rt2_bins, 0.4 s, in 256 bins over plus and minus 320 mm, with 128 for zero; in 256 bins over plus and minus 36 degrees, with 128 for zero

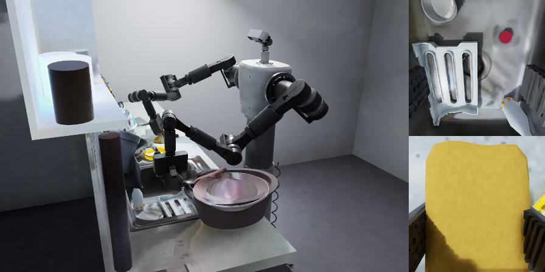R 504 -218 222, -34 13 -93, 36 93 0, 55. L 604 313 216, 1 0 -100, 100 2 1, 70. Camera 951 1675 948, -32 -88 -34, -94 35 0

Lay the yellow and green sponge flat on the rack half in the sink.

0 135 183 145 131 127 65 118 128 128 128 128 128 128 33
